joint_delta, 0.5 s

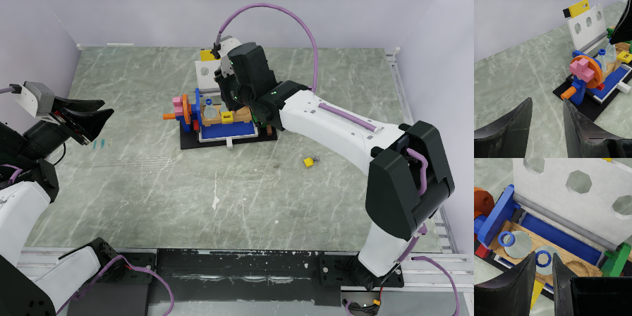R joints 39 113 85 -8 1 4, 425 35 152, 66 50 -57, 58 -82 -4, 17. L joints 28 67 29 38 66 1, 330 304 232, 79 -61 0, -61 -79 0, 32. Camera 1 -1 720, 39 1 -92, 1 -100 0

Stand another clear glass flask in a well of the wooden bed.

R501502488515500502483 L500500500500500500499
